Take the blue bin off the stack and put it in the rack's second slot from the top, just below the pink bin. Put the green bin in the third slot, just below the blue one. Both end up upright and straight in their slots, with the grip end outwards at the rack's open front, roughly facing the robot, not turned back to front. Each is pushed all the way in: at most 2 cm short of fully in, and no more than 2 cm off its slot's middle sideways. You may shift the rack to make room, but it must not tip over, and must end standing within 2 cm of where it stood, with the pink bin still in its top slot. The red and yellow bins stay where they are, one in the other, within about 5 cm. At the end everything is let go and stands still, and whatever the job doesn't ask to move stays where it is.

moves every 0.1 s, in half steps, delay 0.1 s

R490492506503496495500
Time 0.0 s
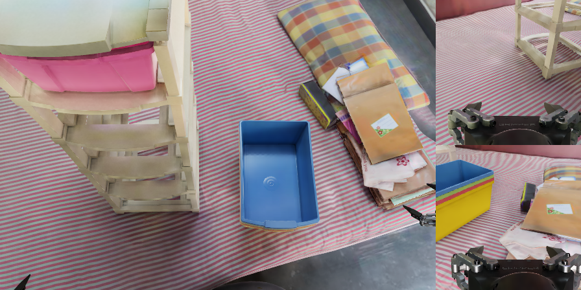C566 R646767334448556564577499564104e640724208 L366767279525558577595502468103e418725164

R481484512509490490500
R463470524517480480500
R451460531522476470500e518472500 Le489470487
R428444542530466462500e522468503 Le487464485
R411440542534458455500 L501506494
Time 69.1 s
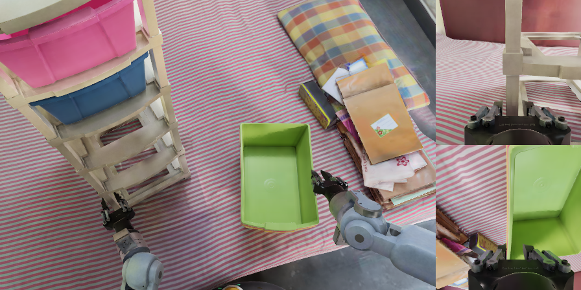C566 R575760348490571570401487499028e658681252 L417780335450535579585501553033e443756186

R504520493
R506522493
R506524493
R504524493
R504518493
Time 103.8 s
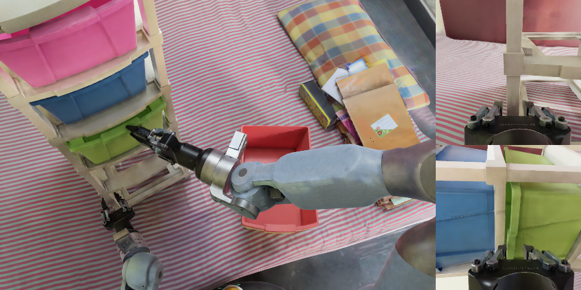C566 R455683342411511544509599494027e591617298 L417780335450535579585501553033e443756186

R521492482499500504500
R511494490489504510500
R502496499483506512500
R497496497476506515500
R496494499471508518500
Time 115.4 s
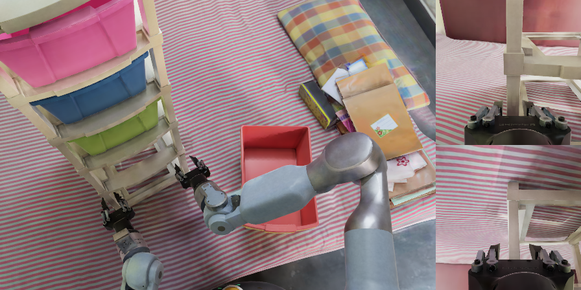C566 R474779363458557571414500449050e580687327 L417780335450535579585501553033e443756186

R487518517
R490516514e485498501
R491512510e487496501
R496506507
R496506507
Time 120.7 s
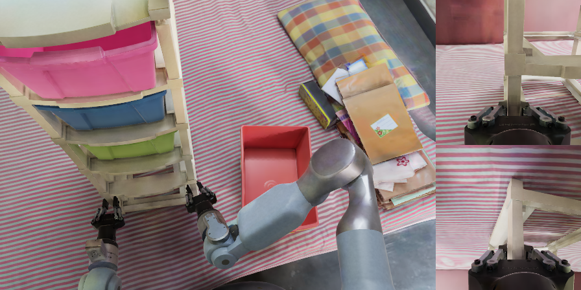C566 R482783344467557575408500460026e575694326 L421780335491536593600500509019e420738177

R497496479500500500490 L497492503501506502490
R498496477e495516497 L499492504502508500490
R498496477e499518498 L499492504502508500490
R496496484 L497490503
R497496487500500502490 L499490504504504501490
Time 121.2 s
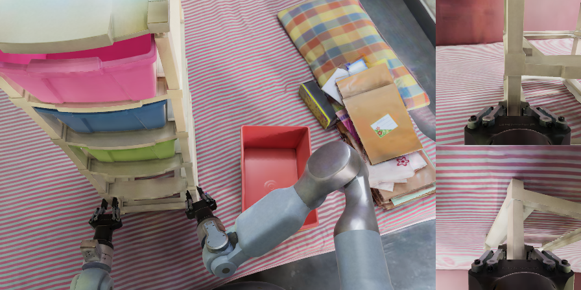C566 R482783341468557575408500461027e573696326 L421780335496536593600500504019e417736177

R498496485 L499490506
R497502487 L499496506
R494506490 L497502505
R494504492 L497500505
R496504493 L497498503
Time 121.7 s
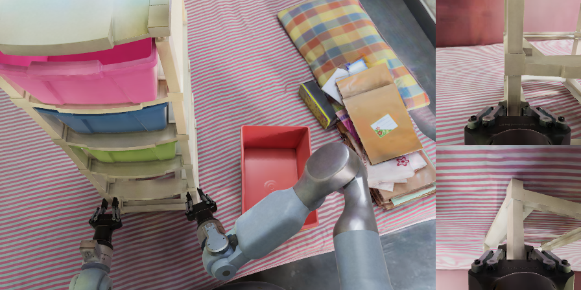C566 R482783340469557576408500462027e573697325 L422780336497535594600500503019e416735177

R496504493
R496504493
R496504493
R496504493
R496504493
R496504493
R496504493500498500525 L498498501500502500533
R496504493500498500525 L498498501500502500533
R496504493498498500522 L498500501500500500528
R501498502500500500507 L498500501500500500510
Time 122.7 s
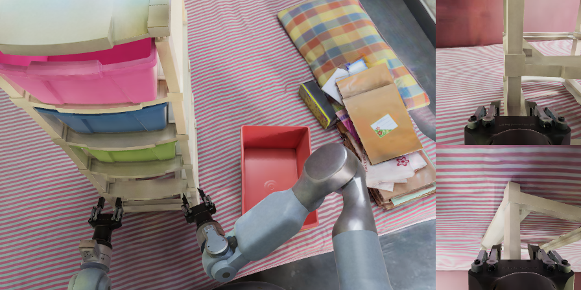C566 R481784338467557575408500460047e572698325 L422780336498535594600501502045e416735177

R503498505
R503496505
R503496505
R505498505
R505496497 L499500487
R507494489499498498500 L500498475
R511490472495494497500 L503490453
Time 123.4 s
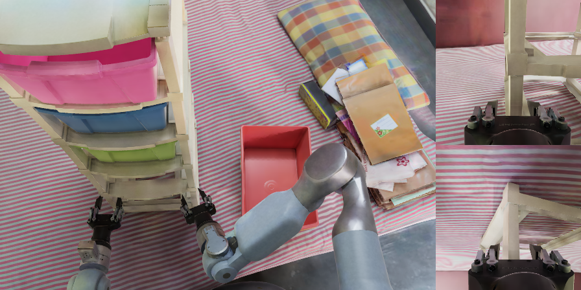C566 R481784337467558575409500460051e573698325 L421780335498535594600501502051e416734175

R513482462495490497500 L505478437
R512484470497492497500 L507482448
R515480473495490497500 L508466459
R522472470493486496500 L508446461502504500500
R521468474493488496500 L511446466502506500500
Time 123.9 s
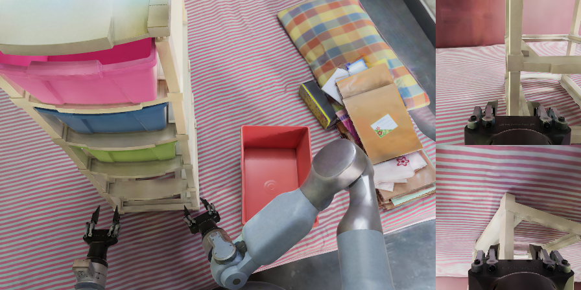C566 R484780328462563568413500451051e577693326 L421774323498535594600500502051e417725165

R521468481495490497500 L511444474504510501500
R520462486495488497500 L513432481506512499500e507464471
R524460487495488497500e537438499 L510426484506514499500e511468472
R516468494498494500500e521450499 L507448487504510501500
R517472498499494498500 L504448491504508501500
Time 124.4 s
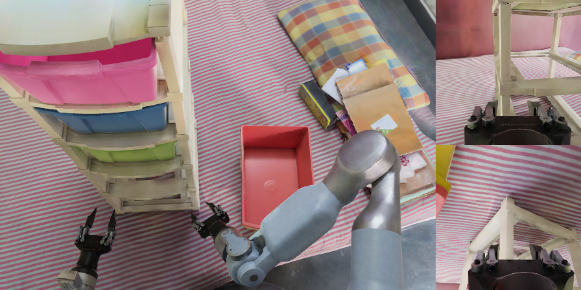C566 R489773322457568559419500442051e586682326 L424759317508531595600500492051e418715157

R521472497497494497500 L513436489504512499500
R522464501499494498500 L511424490506512499500
R514472501 L506448493504508501500
R507480504500498500500 L508448494506508501500
R507484504e514474495 L512436493506508499500
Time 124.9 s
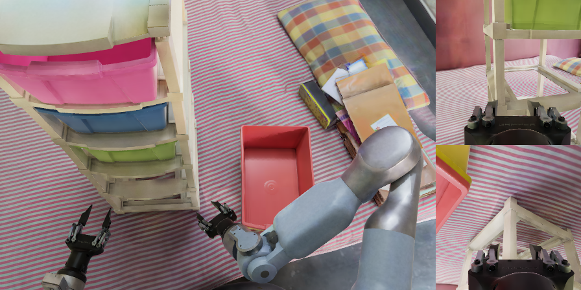C566 R493768320456571555422500437051e594674324 L426744315517527595598500482051e419710154

R509482506500498500500e514472493 L512424495506508499500
R507488506 L509446496504506501500
R505494505 L507446498506506501489
R503498505 L512436495507506498489
R503498505 L511424497509506498492
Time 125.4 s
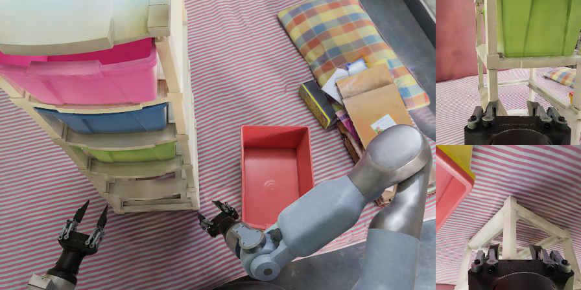C566 R494765321455571554423500436051e596671324 L428728314523522595597500476043e421709152

R503498505 L509448496506506499500
R503496505 L509448498506504501490
R503496505 L511436497506504499490
R503498505 L515422498508506500493
R503498505 L509446498506504499500e502518507
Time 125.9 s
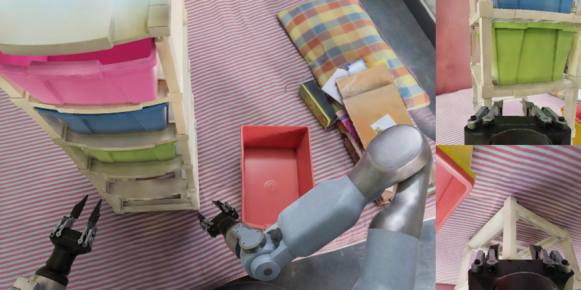C566 R494765321455571554423500436051e596671324 L431712313528516595596500472032e421710153

R503498505 L509446498506504499489e500520508
R501498504 L511434499507506498489
R501498504 L513422497508506500492
L509446498506504501500
L511446499508504500489
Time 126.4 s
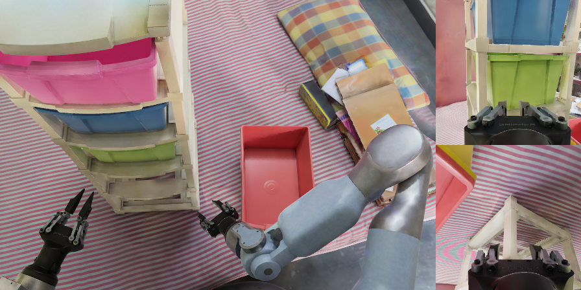C566 R494765321455571554423500436051e596671323 L432699313532511594595499468021e420713155

L515436499507504498490
L515426499509504498493
L511446499508502502500e484486506
L509448498506502501495e483478504
L515440499504504499500
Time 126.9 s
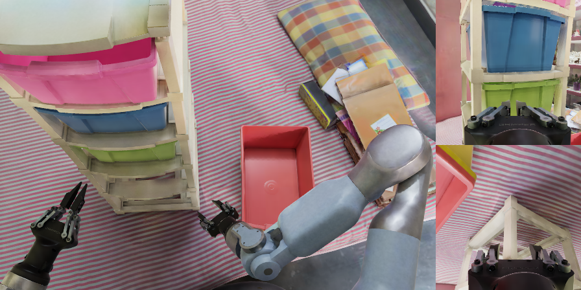C566 R494765321455571554423500436051e596670323 L435682312535504594594499465008e416713158

L515430499509504498500
L508448500506502499500
L508450500506500499496e480476505
L512436501506500499500e475468508
L514432501506500499500
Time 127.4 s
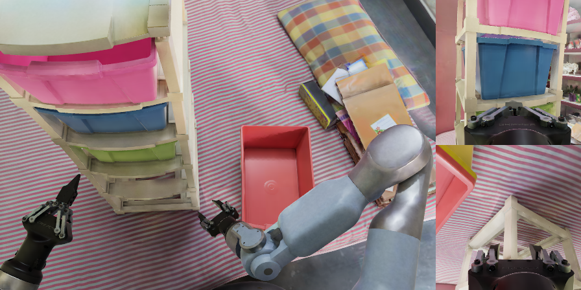C566 R494765321455571554423500436051e596670323 L438668312537498593593499463000e411710161

L513452499
L514452501506500501500
L517438504506500499500e471470518
L522428503506500499500e468462521
L512454503
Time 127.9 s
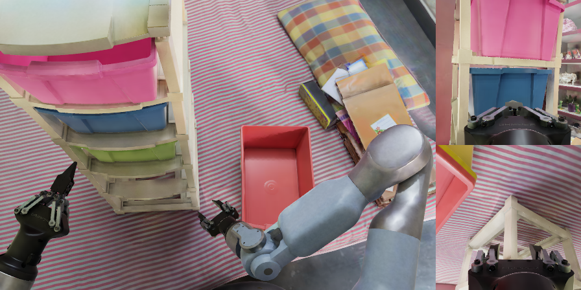C566 R494765321455571554423500436051e596670323 L442653313537493593593500463000e404705166

L513454505506498501500
L514440510507498498500
L522428510509500498500
L513450507e478468521
L514452510504498499500e475464525
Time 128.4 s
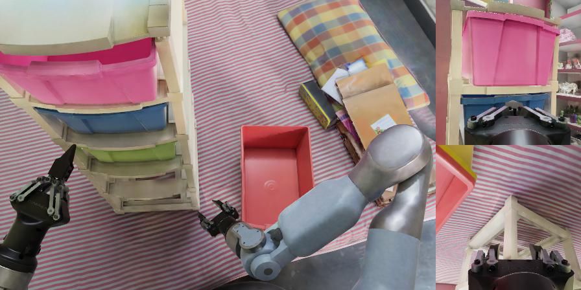C566 R494765321455571554423500436051e596670323 L447637315537487592593501463000e396698175

L518446519502496499500
L524442518504496499500
L516460512
L515474516
L511478523502498500500
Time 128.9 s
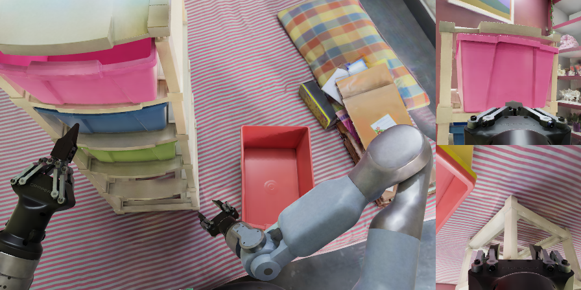C566 R494765321455571554423500436051e596670323 L451627319534485593594500465000e390691184

Re496490499 L513482524
Re496490499 L510488519
L506490516
L503492511
R499500496 L503496511500498500500
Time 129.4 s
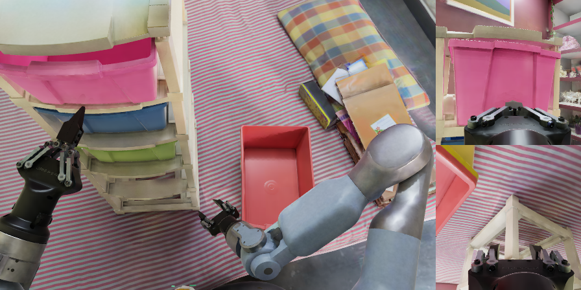C566 R494765321455571554423500437051e595669323 L454623323534485593594501466000e386686192

L503498513
L505498514
L501498515
L499500512
L498502508
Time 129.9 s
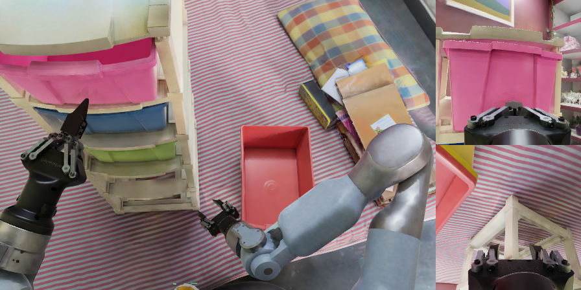C566 R494765321455571554423500436051e595669323 L455622326534484593594501466000e385684195

L497504503
L498502501
L498502501
L498502501
L498502501
L498502501
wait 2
L498502508
L499502512
L499500512
L497500512
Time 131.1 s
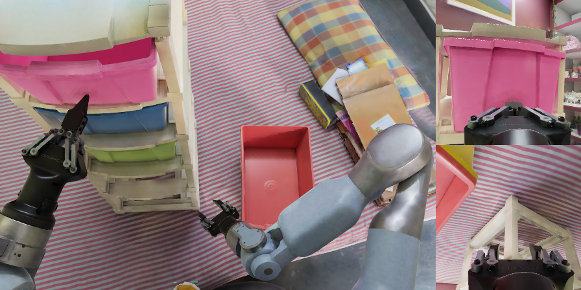C566 R494765321455571554423500436051e595669323 L455622328533485593594501467000e385683197

L497500514
L499500514
L499500514
L499500514
L499500512
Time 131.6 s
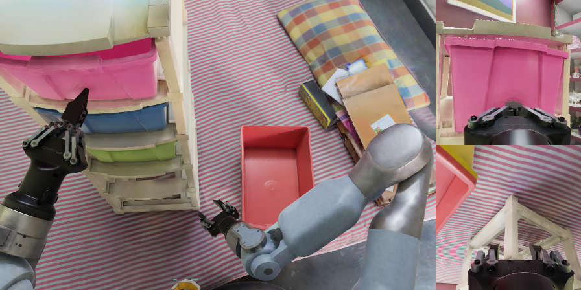C566 R494765321455571554423500436051e595669323 L454622331533485593594501467000e384682199

L499500514
L498500516
L499502514
L499502512
L499500514
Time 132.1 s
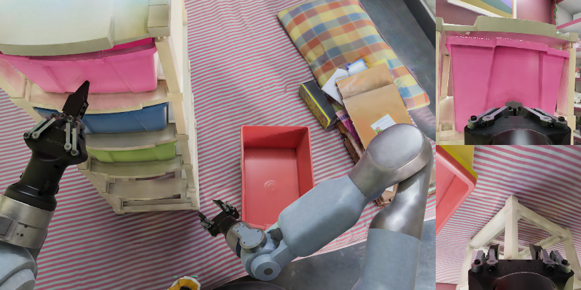C566 R494765321455571554423500436051e595669323 L454622334533484593594501467000e384681201

L499500512
L498500508
hold
hold
hold
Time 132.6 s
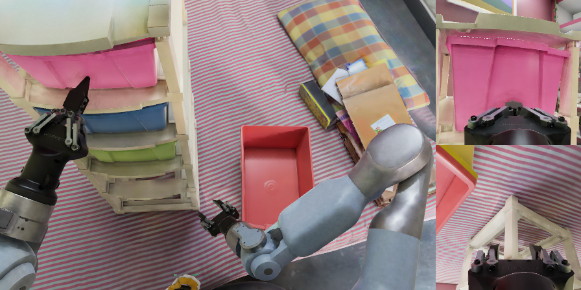C566 R494765321455571554423500436051e595669323 L454622336533485593594501467000e384681201

L499500489
L498500477
L494502451500500500514
L494502431500502502506
L495500443
L488506450500504502540
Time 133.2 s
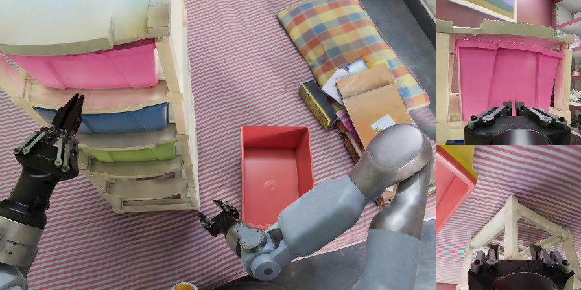C566 R494765321455571554423500436051e595669323 L450623326532485593594500467003e387686192

L479520443496508501540
L467518440496506501535
L463524450495506503540
L455530456493504504538
L453532464493504502526
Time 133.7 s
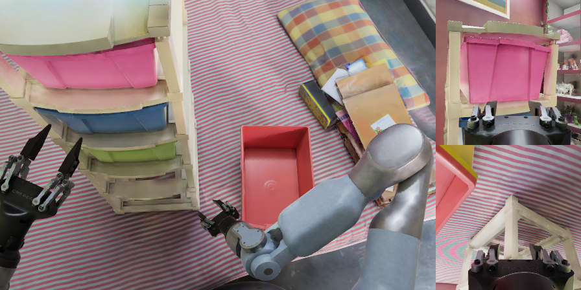C566 R494765321455571554423500436051e595669323 L445630314539491592592501461062e393694179

L472516479498502501510e528494453
L477518486496502499500e526480453
L479526485493504502500
L473522485
L479514486498502501500
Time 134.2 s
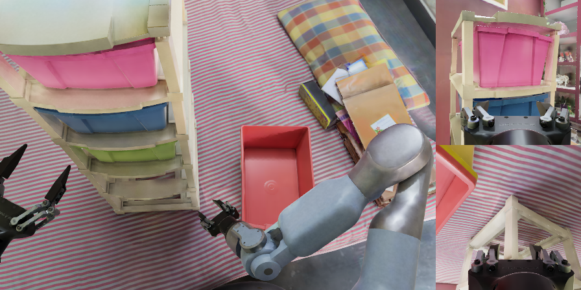C566 R494765321455571554423500436051e595669323 L437636308542496591591501458081e399694168

L486514490e520472468
L485510492496502499500e521462464
L493510496
L493506496
L493506494500500502500
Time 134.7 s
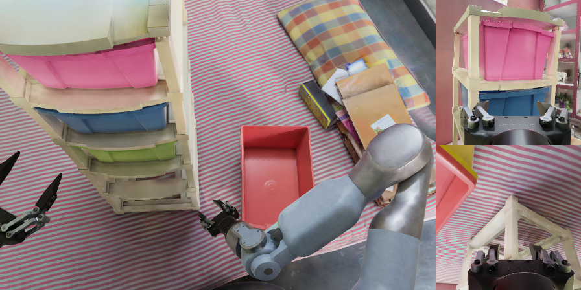C566 R494765321455571554423500436051e595669323 L434639307544498590590500456081e403690163

L489508493498500501500e515474479
L491508494e516466475
L493506496
hold
hold
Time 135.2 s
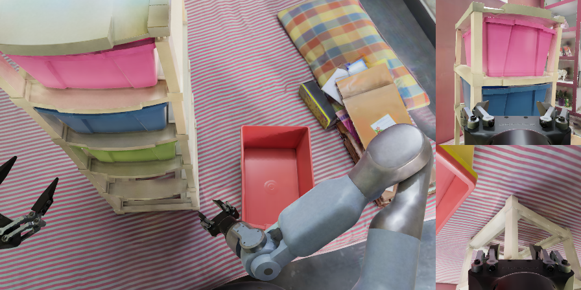C566 R494765321455571554423500436051e595669323 L432641306544500590590499456081e406687160

hold
hold
hold
hold
hold
